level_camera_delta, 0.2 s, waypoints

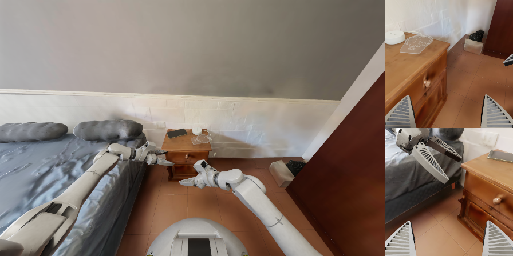R -29 619 420, -61 61 51, 64 0 77, 119. L -167 611 551, 71 57 41, 50 0 -87, 119. Base. Camera 697, 0 54 84, 100 0 0

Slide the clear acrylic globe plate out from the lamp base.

R500500500500500500499 L500500500500500500499 B510499497
